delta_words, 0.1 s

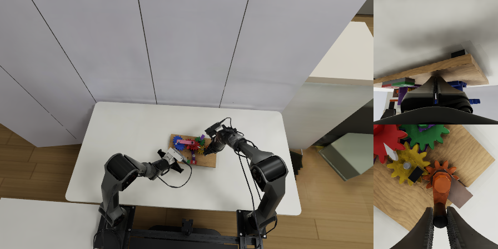R 153 1004 421, -9 99 13, 81 0 58, 13. L -34 1060 398, 50 66 56, -74 -1 67, 0. Camera 1091, 1 87 49, 100 -1 0

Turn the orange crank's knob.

R left 3 down 1 near 3 tipaway 0 close 13 L left 11 down 23 near 16 tipnear 4 tipleft 4
